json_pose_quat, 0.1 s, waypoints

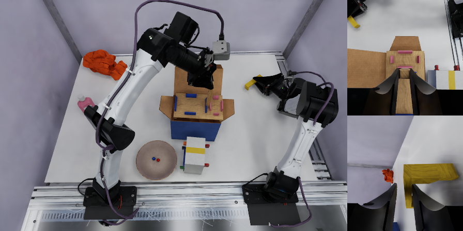R 524 -354 53, 87 49 -11, 1 -23 -97, 21. L 288 -70 326, -8 -83 -55, -99 10 0, 16. Camera -137 47 855, 50 1 -86, -1 -100 -2
{"right": {"position": [0.524, -0.354, 0.053], "rotation": [0.539, -0.678, 0.309, -0.394], "gripper": 0.021}, "left": {"position": [0.288, -0.070, 0.326], "rotation": [0.350, 0.589, -0.655, 0.318], "gripper": 0.016}}

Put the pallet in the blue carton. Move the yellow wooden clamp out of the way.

{"right": {"position": [0.523, -0.354, 0.047], "rotation": [0.537, -0.678, 0.315, -0.391], "gripper": 0.017}, "left": {"position": [0.291, -0.069, 0.317], "rotation": [0.338, 0.595, -0.656, 0.319], "gripper": 0.000}}
